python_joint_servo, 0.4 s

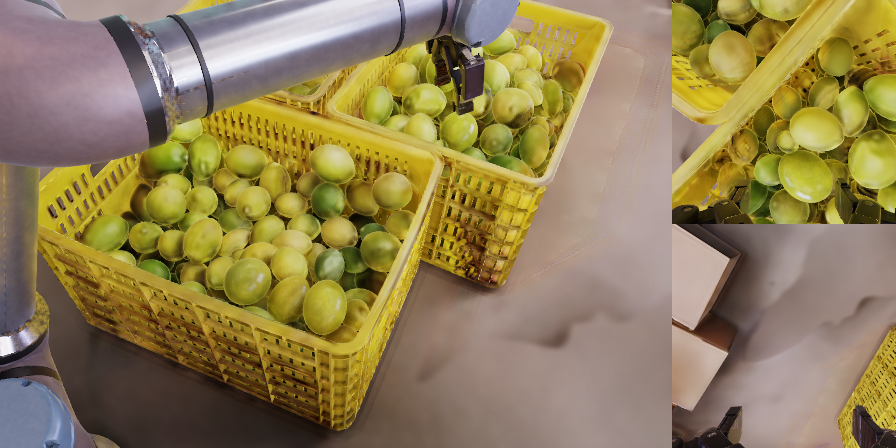R joints 45 -126 111 -95 -70 -42, 378 -451 421, 47 1 -88, -1 100 0, 87. L joints 49 -68 71 -102 -96 18, 592 15 306, 5 -18 -98, 85 52 -5, 70. Camera -121 9 828, 63 16 -76, 26 -97 1
right.servo_j([0.780, -2.195, 1.941, -1.662, -1.225, -0.734])
right.gripper.move(0.087)
left.servo_j([0.858, -1.192, 1.245, -1.779, -1.669, 0.311])
left.gripper.move(0.070)

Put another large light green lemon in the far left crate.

right.gripper.move(0.088)
left.servo_j([0.823, -1.537, 1.615, -1.764, -1.790, -0.359])
left.gripper.move(0.071)
